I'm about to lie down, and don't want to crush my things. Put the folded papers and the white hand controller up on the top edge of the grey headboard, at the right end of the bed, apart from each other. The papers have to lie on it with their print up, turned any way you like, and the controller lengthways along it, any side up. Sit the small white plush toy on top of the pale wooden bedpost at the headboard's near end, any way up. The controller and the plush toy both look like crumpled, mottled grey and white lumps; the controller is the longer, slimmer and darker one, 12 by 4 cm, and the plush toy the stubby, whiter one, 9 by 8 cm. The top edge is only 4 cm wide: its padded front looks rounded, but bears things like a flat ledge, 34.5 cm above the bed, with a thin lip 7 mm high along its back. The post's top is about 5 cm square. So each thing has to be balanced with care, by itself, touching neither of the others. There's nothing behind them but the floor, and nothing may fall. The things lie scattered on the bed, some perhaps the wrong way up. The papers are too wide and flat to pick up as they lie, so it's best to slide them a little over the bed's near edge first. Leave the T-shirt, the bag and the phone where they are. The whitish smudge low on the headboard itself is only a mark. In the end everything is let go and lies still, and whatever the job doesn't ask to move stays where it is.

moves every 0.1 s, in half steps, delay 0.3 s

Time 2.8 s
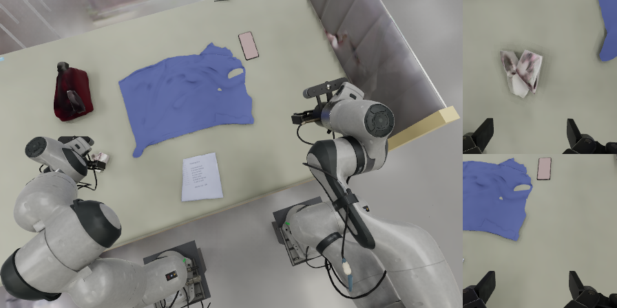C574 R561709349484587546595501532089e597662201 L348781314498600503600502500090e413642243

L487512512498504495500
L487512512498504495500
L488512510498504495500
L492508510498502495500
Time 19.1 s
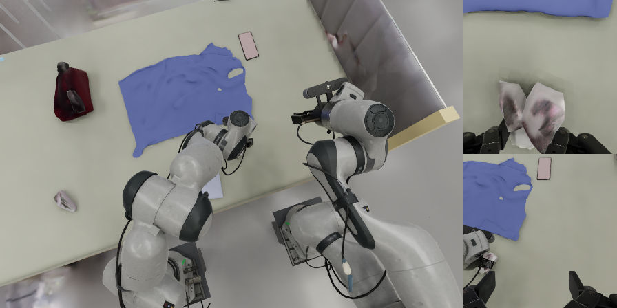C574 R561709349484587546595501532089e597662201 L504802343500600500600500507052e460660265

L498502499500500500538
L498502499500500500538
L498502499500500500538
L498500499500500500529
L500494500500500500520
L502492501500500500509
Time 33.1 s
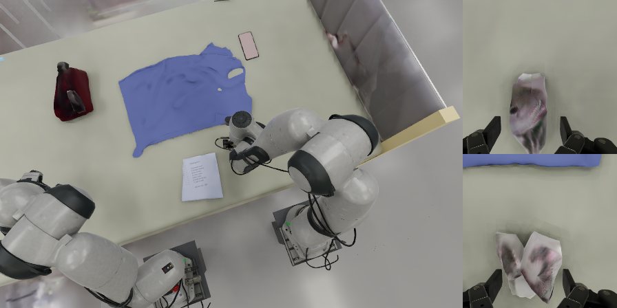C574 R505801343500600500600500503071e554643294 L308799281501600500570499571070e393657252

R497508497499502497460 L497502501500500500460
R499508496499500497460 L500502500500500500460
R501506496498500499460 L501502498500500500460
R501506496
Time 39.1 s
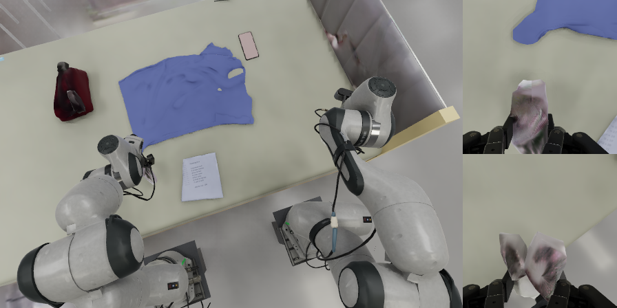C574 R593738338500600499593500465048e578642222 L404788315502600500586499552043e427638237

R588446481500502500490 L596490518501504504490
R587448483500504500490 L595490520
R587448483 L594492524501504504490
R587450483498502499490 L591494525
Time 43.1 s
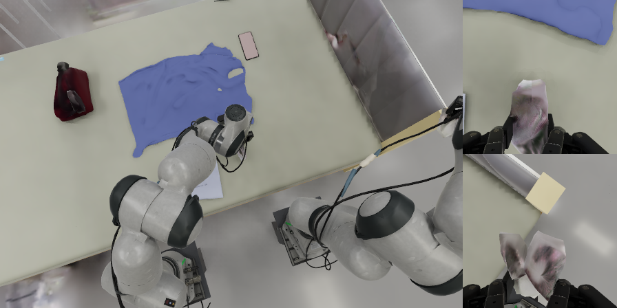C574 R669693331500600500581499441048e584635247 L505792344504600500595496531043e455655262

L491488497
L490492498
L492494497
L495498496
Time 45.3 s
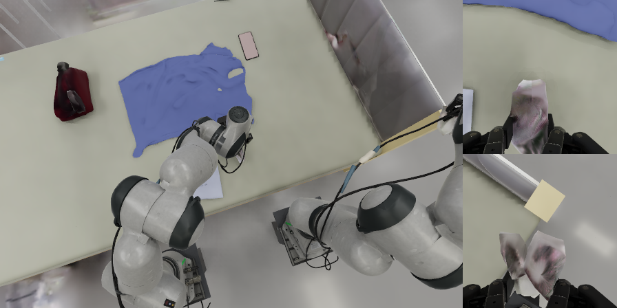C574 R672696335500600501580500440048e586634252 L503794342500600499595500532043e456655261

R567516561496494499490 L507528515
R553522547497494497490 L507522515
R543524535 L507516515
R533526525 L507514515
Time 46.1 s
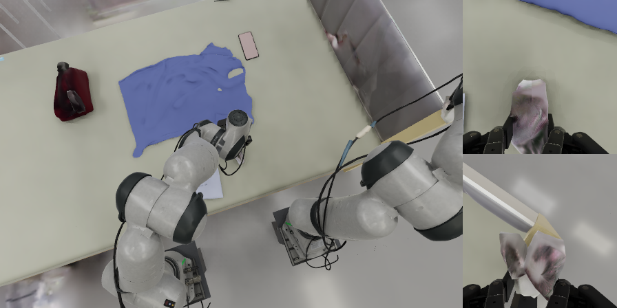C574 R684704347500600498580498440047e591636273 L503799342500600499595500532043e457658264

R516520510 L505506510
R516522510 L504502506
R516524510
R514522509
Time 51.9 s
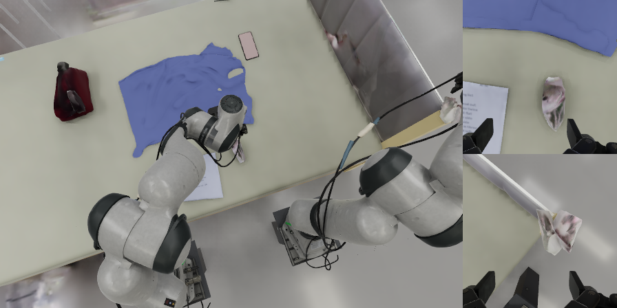C574 R673685348498600500585501448090e589635268 L493772342497600501594503534090e449645249

R405522474502490494500 L414468443501504492500
R409526475502490494500 L414470443503504492500
R412532479503492492500 L414470443503504492500
R413536481503492492500 L414470445503504492500
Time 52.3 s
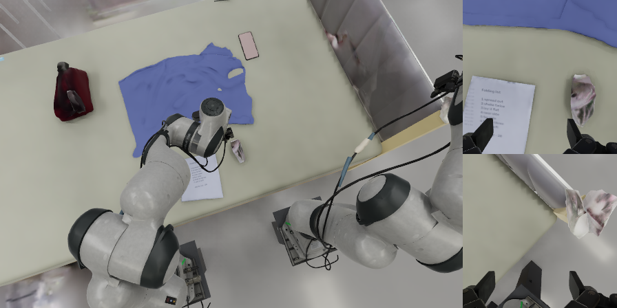C574 R658686345497600499589503454090e586634255 L479769337497600499594503534090e444640242

R416540484503492491500 L415470446503504492500
R419544488503490491500 L415470446503504492500
R423548489503490491500 L418472445503504492500
R425552490503492491500 L418472445503504492500
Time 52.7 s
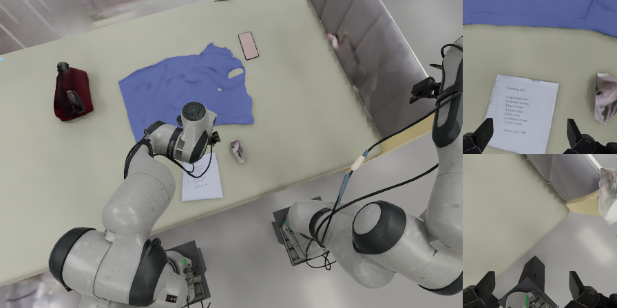C574 R643689342496600499591503460090e583635244 L465765331496600499594504534090e440637234

R427556490503492491500 L418472445503504492500
R430560494503492491500 L418470445501504492500
R432564494503492491500 L417470442501504492500
R435566498505492491500 L419470443503506492500
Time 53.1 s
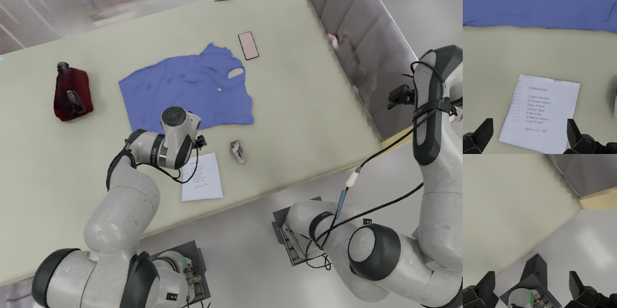C574 R629694341496600499594503466090e581637235 L452762326497600500594503534090e436635226

R435566498505492491500 L418472445502506494500
R435566498505492493500 L419472443502506494500
R434566499505492493500 L418472445502506494500
R432566501505492493500 L415472446503506497500
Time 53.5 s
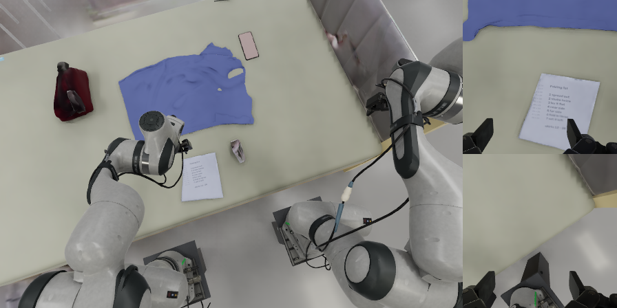C574 R617703340496600498596503472090e580640228 L439759321498600499594502535090e433633218

R431566502506492494500 L415472448503506497500
R429566502506492496500 L415474448503506499500
R427566501505492498500 L415474448503506499500
R425566502507492498500 L415474448503506499500
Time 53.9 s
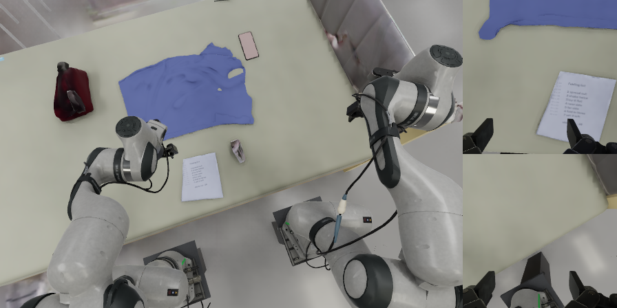C574 R606712339498600497598501479090e580642224 L426755316499600499594501535090e431633210

R425564502507492498500 L415474448503506499500
R425564502507494498500 L417474448503508499500
R425564502506494500500 L416476450503508499500
R424564504506494500500 L418476451503508499500
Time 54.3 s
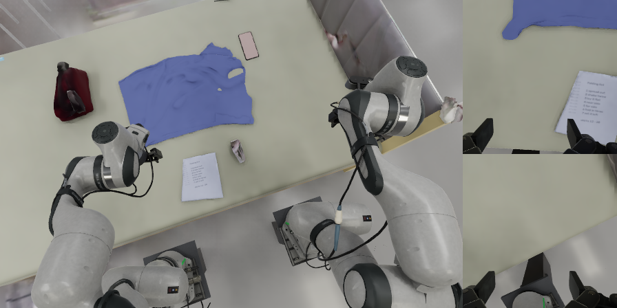C574 R595721338499600497599501486090e581643221 L413752310499600499593501536090e429634204

R424564504504492499500 L423478453503506499500
R422562504505492498500 L429478455503506499500
R422562504505492498500 L455482466503508499500
R424564504504492499500 L476488478503508499500
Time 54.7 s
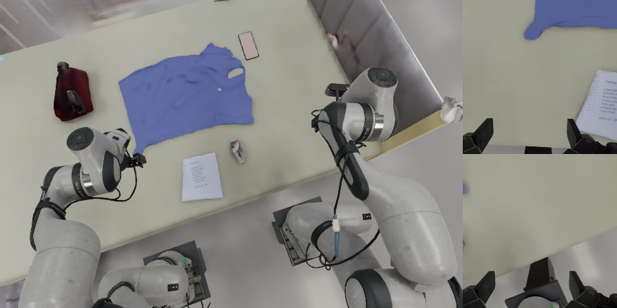C574 R584730338499600498600501492090e582644220 L400749305499600499594501535090e429634199

R424566504504492499500 L494492487503508499500
R425566507504494499500 L502494490501508498500
R424568509503494499500 L502496490501508498500
R423568508503492499500 L501496492501506498500
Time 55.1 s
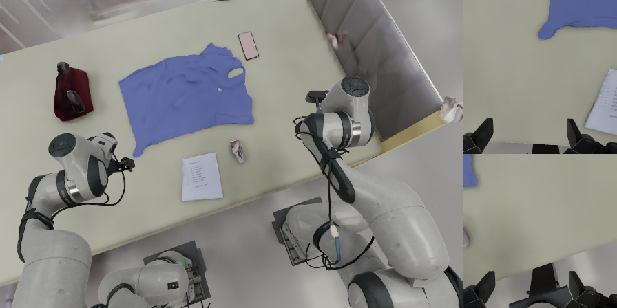C574 R572738337499600499600501499090e584643221 L392747301500600500593500535090e429635196

R423568508500492500500 L500496494
R423570508500492500500 L502496494
R423570508500492500500 L504498495
R423570508501492498500 L505500498
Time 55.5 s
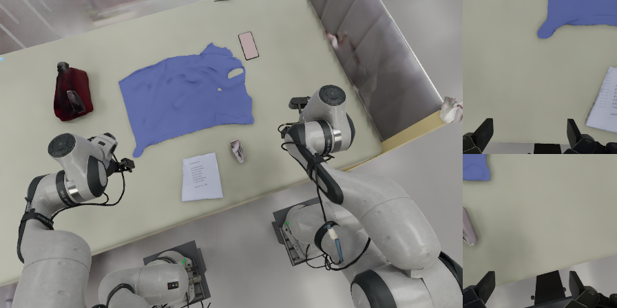C574 R560747336499600500600501505090e585642224 L392747300500600499594500533090e429635196

R423572508501492498500 L507502498
R420572509501492498500 L506502500
R419572507500492500500 L506502502
R419572507500492500500 L503500503
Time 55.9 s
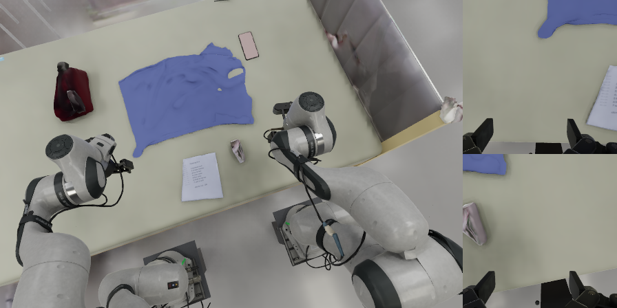C574 R549755336499600500599501511090e584638232 L391746300500600500595500532090e429635195

R419572507500492500500
R418572508500492500500
R416572508500492500500
R413572511498492499500
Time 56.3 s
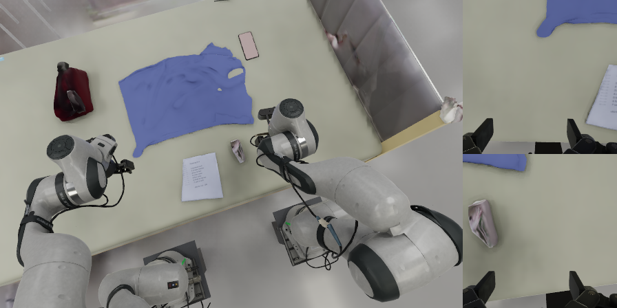C574 R538764335500600500598500518090e581635242 L392746299500600500595500532090e429635194

R410572512498492499500
R410572512497492501500
R431556513
R438552512497496501500
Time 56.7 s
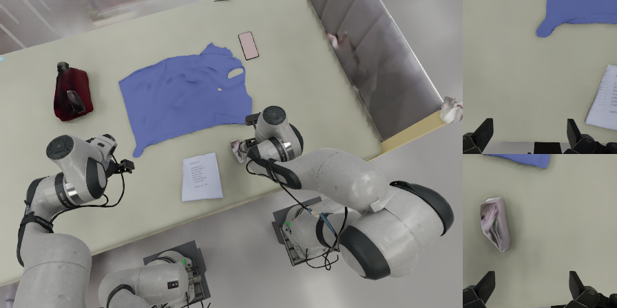C574 R527773334500600501597500524090e575633254 L392746299501600500594499533090e430635194

R443546511499496502500
R445542512
R452538510
R458534510500498500500
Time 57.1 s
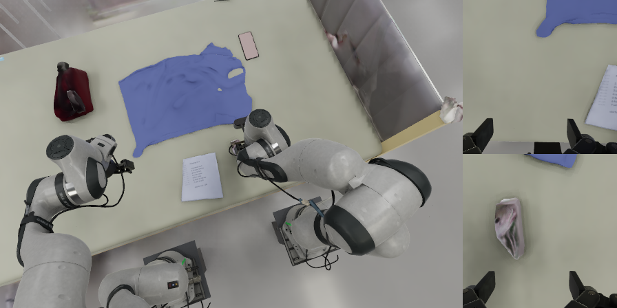C574 R518780334500600500596500528090e568634264 L392746299501600500594499533090e430635194

R464532510
R468528512503498499500
R472526511
R472524511503498499500
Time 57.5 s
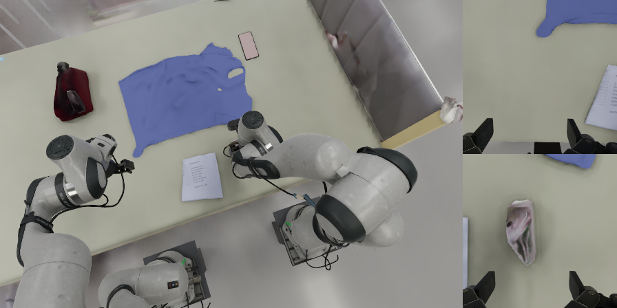C574 R513784334499600499595501530090e565634270 L392746299501600500594499533090e430635194

R473524509
R473524509502498501500
R478520509
R484518509
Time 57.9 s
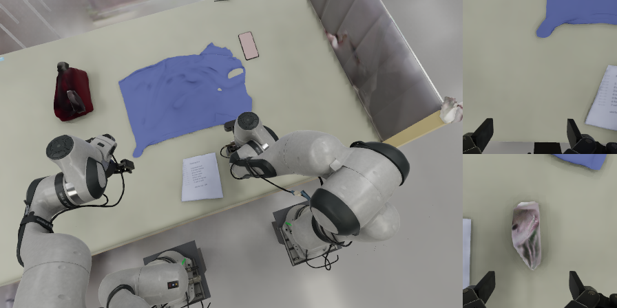C574 R510786334500600499595500531090e562635274 L392746300501600500594499533090e430635194

R488514510
R488512510
R490510511
R490510509
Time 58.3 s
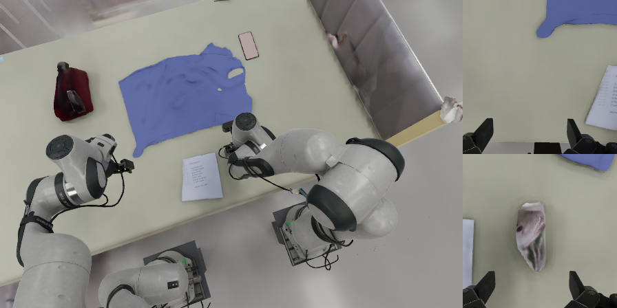C574 R508788334500600499595501532090e561636276 L392746300501600500594499533090e430635194

R491510507
R494508504
R497504503
hold
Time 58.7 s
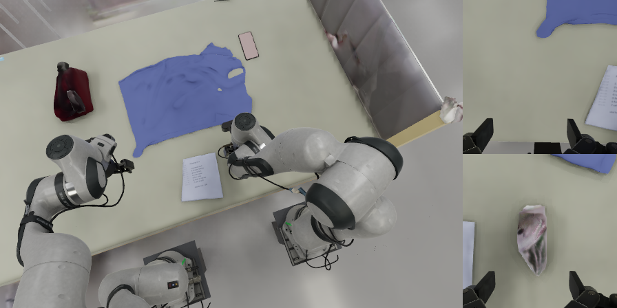C574 R507788335499600500595501532090e560636276 L392746300501600500594499533090e430635195

hold
R504498501
R504498501
R504498499
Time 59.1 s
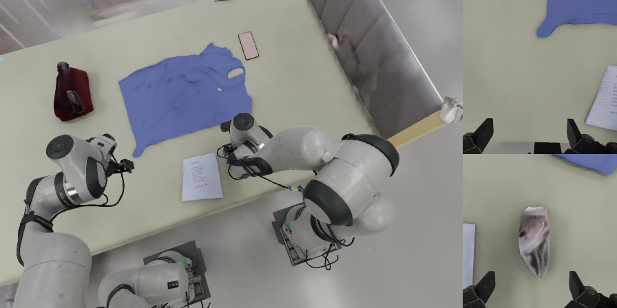C574 R506789335499600500595501532090e560637278 L392746300501600500594499533090e429635195

R504498499
R504498499
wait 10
R494506517
R485514535501498498500
R478528549
R471540556501498498500
R475544546
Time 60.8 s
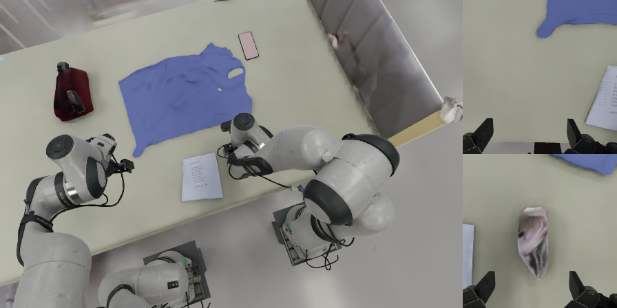C574 R507789336500600500595500532090e559637279 L392746300501600500594499533090e429635195

R479554535
R483556524
R485554518
R486544514
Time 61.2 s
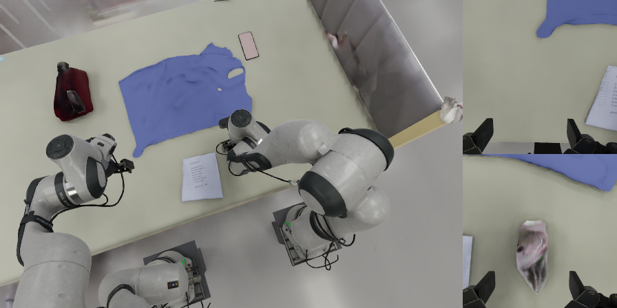C574 R505791341500600502594499534090e558638283 L392746300501600500594499533090e429635195

R486538514
R487536512
R487536512
R488536510
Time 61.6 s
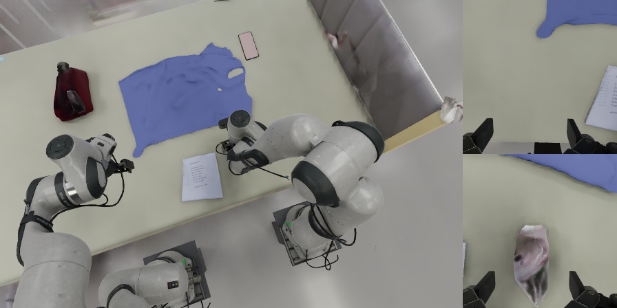C574 R505796342500600501594499535090e555641288 L392746300501600500594499533090e429635195

R488538510
R488534510
R488528510
R488524510
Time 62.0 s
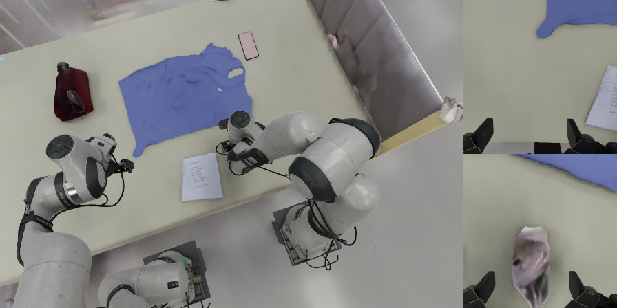C574 R504799342500600501594499534090e554642290 L392746300501600500594499533090e429635195

R490520511498502499460
R490518511498502499460
R490516509498502499460
R494512506498502499460
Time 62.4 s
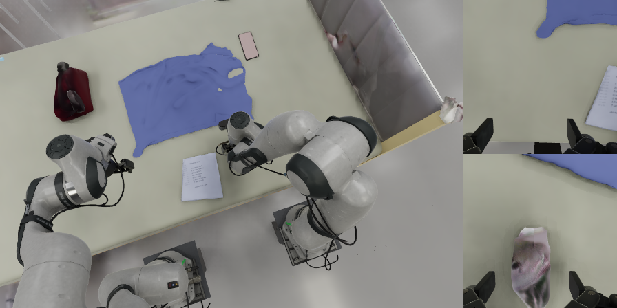C574 R504801342500600501594499534088e553643292 L392746300501600500594499533090e429635195

R495508502500502500460
R498502499500500500460
R501498498500500500460
R501496498500500500460
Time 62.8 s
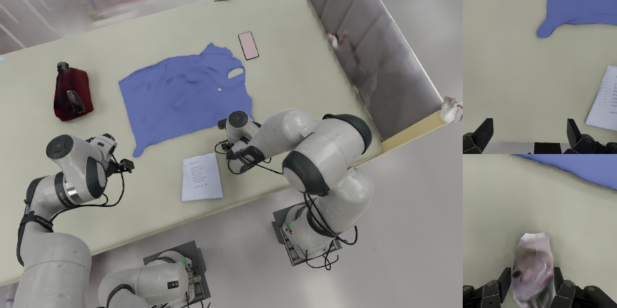C574 R503803344501600500594499534052e551645294 L392746300501600500594499533090e429635195

R501496498500500500460
R501496498500500500460
R501496498
R501496498
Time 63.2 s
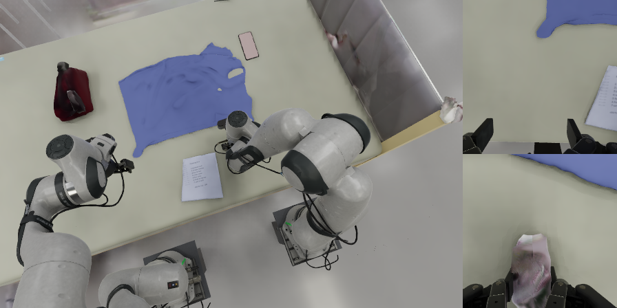C574 R503803344501600500594499533043e551645295 L392746300501600500594499533090e429635195

R501496498
R501496498
R501496498
R501496498
R501496498
R501496498
R501496498
R501496498
R501496498
R501496498
R501496498
R503496499
R503498499
R503498497
R503500497
R503500497
R503500497
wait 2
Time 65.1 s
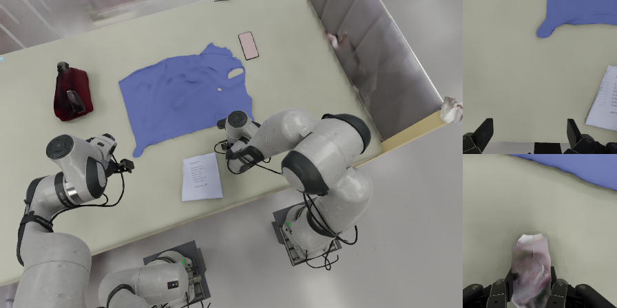C574 R503803344500600501594499534043e551645294 L392746300501600500594499533090e429635195

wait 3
R502474501
R502446501
R511404504
R523370508
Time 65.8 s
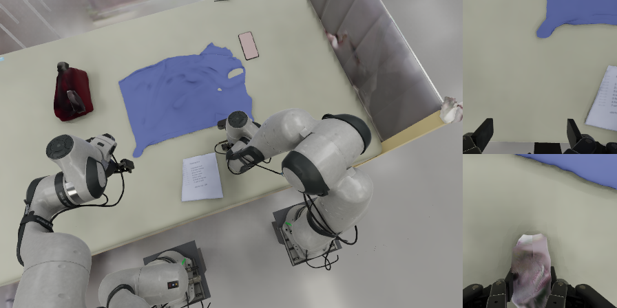C574 R503803343501600500594499533043e552644293 L392746300501600500594499533090e429635195

R548358513
R569360516
R581384517
R584408516
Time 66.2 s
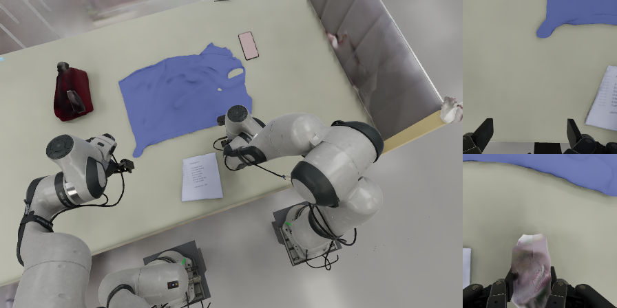C574 R503791344501600499595499531043e556640286 L392746300501600500594499533090e429635195

R585430518
R582444519
R581450523
R580450525
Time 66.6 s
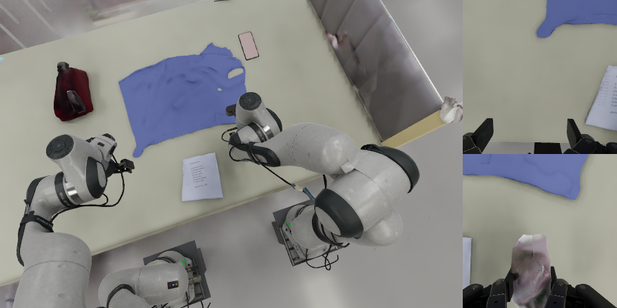C574 R514774347501600500595499531043e566634270 L392746300501600500594499533090e429635195

R580450527
R580448527
R581448529
R581446529
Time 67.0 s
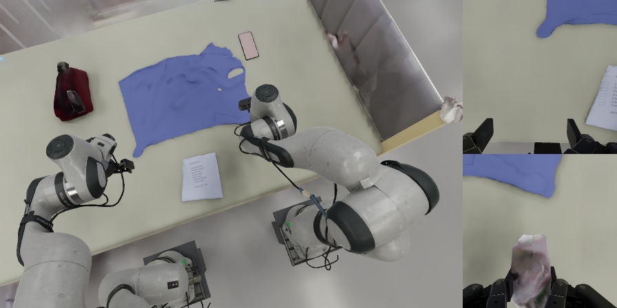C574 R526766349502600500595499531043e572633262 L392746300501600500594499533090e429635195

R583446530
R585446531502494501490
R586446533503494499490
R588444539503494497490
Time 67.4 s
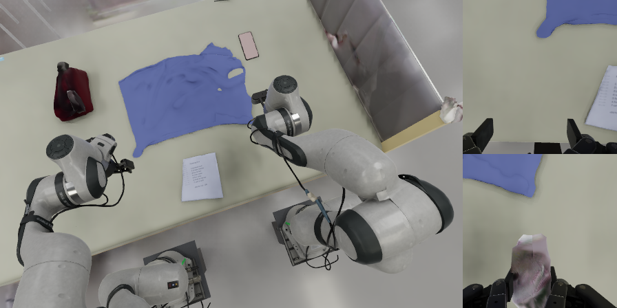C574 R537759352500600499595500531043e576633256 L392746300501600500594499533090e429635195

R589444541503494497490
R589442543503494497490
R591442544503494497490
R592442544503494497490
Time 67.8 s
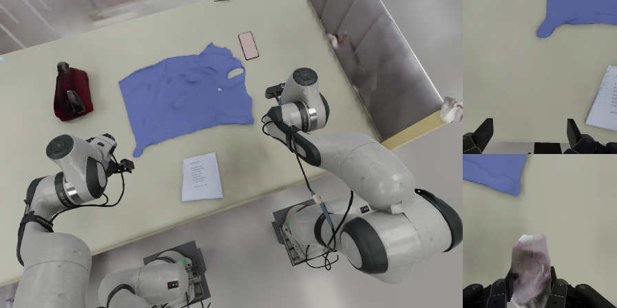C574 R548752354499600499595501531043e579634250 L392746300501600500594499533090e429635195

R592444544502494494490
R594444545502494494490
R594444545502494494490
R594444545502494494490
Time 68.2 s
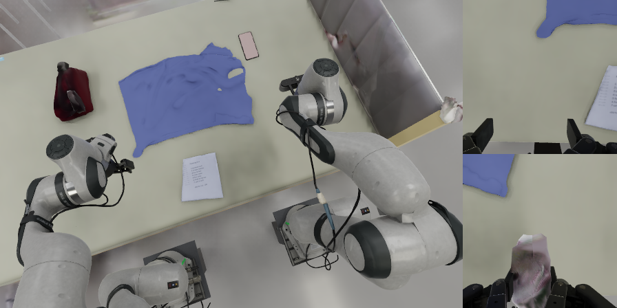C574 R560744357498600500595502531043e581634247 L392746300501600500594499533090e429635195

R597444544502496494490
R599444545502496494490
R599444545500496494490
R601444545500494494490
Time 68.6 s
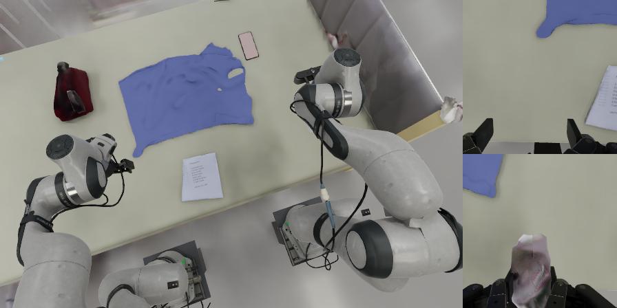C574 R571737360498600500595502531043e582635245 L392746300501600500594499533090e429635195

R601444545500494494490
R602446548500496494490
R604450548498496493490
R605452551499496491490
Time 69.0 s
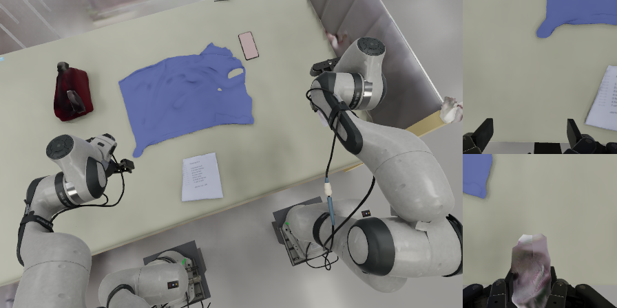C574 R582729363497600501595502531043e583635245 L392746300501600500594499533090e429635195

R606454554497496490490
R608454554497496490490
R608454554497496490490
R611454553497496490490
